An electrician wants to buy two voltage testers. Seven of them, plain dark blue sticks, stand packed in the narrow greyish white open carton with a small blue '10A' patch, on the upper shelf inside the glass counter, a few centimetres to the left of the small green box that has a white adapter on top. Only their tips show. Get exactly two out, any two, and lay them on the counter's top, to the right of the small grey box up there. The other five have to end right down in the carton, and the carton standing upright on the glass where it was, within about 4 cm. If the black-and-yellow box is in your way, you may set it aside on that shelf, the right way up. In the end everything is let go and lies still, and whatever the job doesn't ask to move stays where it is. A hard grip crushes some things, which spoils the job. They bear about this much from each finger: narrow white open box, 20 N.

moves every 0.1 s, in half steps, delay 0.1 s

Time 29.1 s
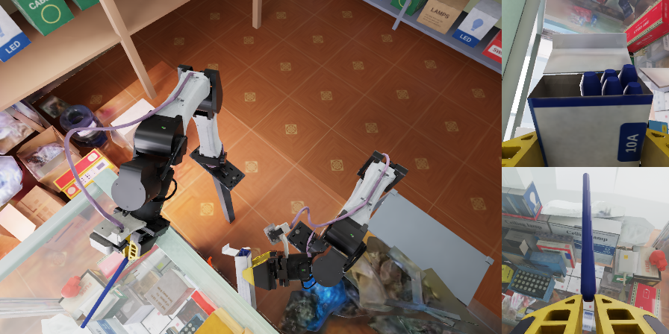C566 R434653270462558428411500546008 L490680267402518496516592536058

R493502500
R494502499
hold
hold
hold
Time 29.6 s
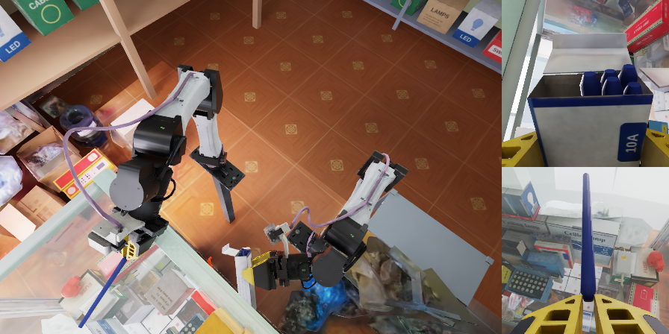C566 R433653270462557428411499546008 L490680267402518496516592536058

hold
R502502499500500500514
R500502500500500500507
hold
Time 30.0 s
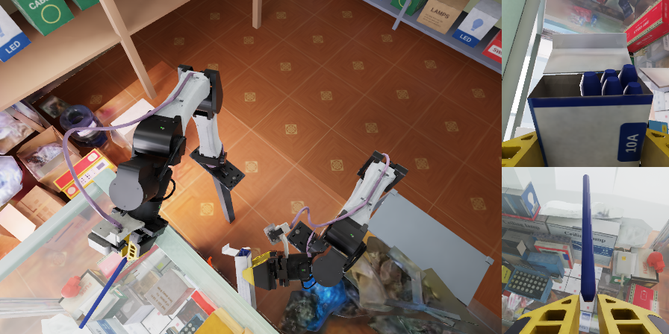C566 R433653270462557427411499546015 L490680267402518496516592536058

hold
hold
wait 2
R510482512
R519464521
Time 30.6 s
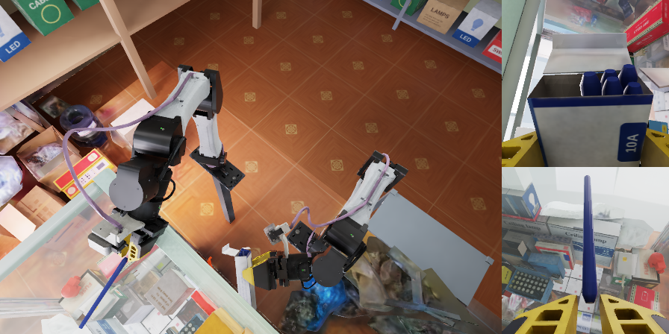C566 R433653270462557427411499546015 L490680267402518496516592536058

R534452542497496495500
R547446553493492493500
R556454564492488488500
R547460550492490491500
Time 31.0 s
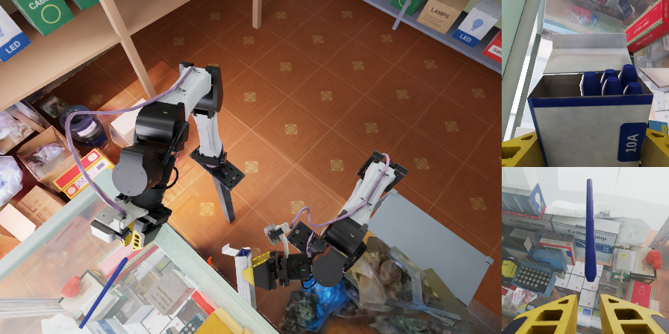C566 R436648276464557427410500544015 L490680267402518496516592536058

R549460554488488489500
R553466559490484488500
R560468566490482485500
R552476554491484487500
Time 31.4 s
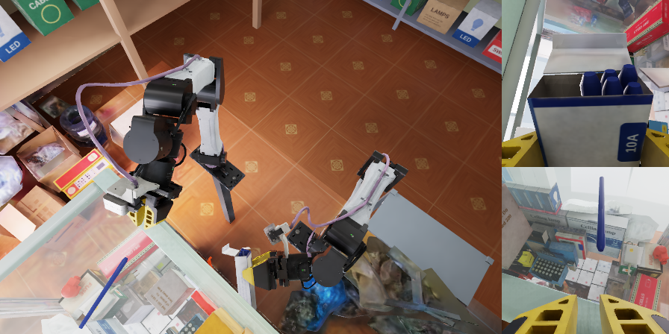C566 R443642285471555422408504538015 L490680267402518496516592536058

R553480556491484487500
R553484559492482484500
R558486567492480484500
R549488557493484485500
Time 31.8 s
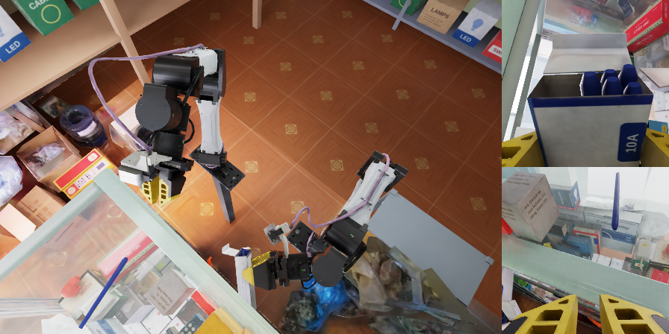C566 R450638295480552417405511530015 L490680267402518496516592536058

R550492558495482484500
R548498559496482483500
R554502568496480483500
R547500558497482485500
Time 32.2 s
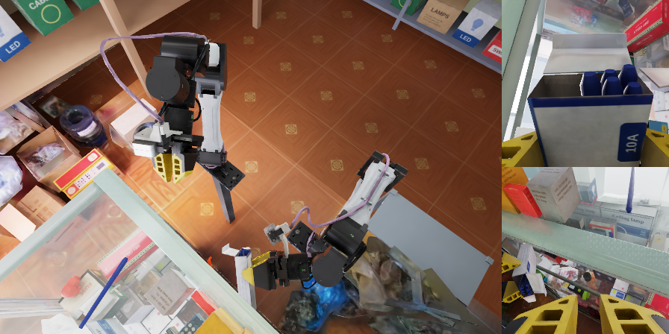C566 R456636306489549414404517521015 L490680267402518496516592536058

R553514552504478483500
R560528545510474482500
R557534530512474482500
R554546503522480486500
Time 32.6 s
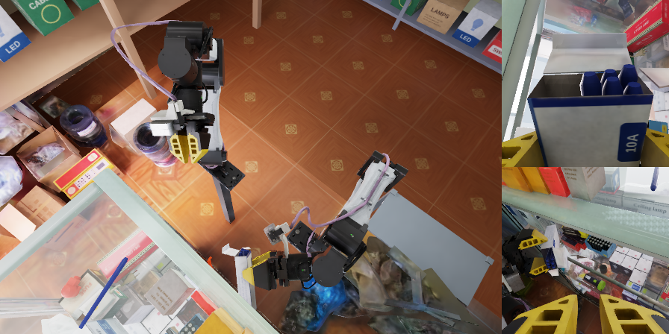C566 R465638316503549413403522509015 L490680267402518496516592536058

R549550480526484488500
R546552465526486493500
R540560455529494498500
R544562454527494501500
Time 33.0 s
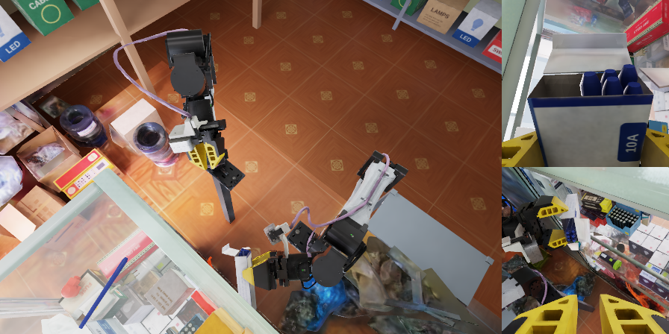C566 R473646315516559421403526500015 L490680267402518496516592536058

R551560457527494504500
R531540468518500502500
R531536463514502503500
R533542459512500504500
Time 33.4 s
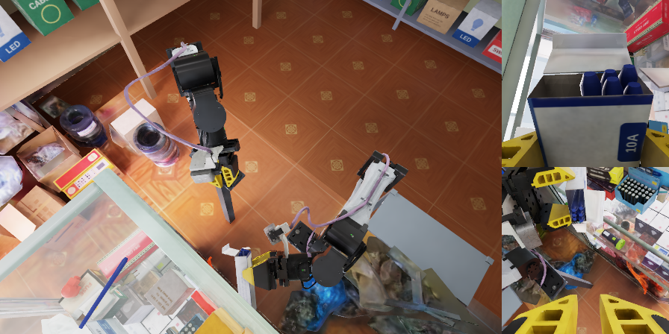C566 R481656309519571433403523497015 L490680267402518496516592536058

R546552453516496506500
R536532460509498503500
R530526447504500502500
R525526436501502502500
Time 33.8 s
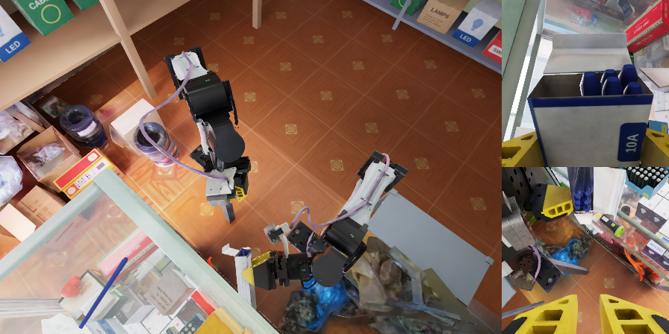C566 R486665303518579441402519496015 L490680267402518496516592536058

R529530427501500502500
R526530419
R520522425
R513512432493500497500
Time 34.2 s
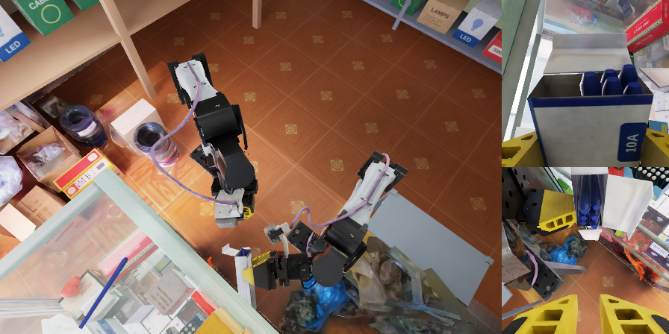C566 R490671294516581444402518497015 L490680267402518496516592536058

R512506442492498498500
R513504451493498497500
R512502464
R510504467
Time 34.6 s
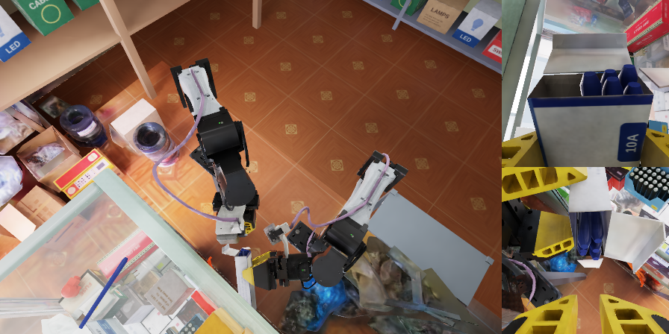C566 R490673287516580443402518498015 L490680267402518496516592536058

R508502471
R508504471
R508506471
R509506470
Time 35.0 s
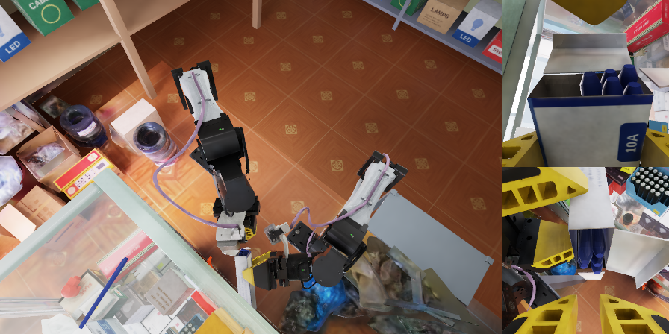C566 R491674284516580442402518498015 L490680267402518496516592536058

R509504470
R507502474
R506500480
R505496485
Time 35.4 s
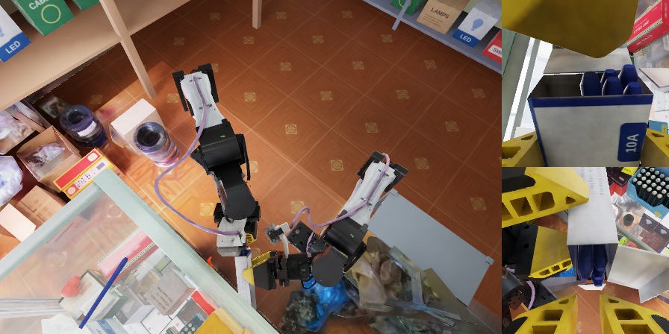C566 R491675281516580443402518498015 L490680267402518496516592536058

R507496488
R507496488
R505496490
R505496490
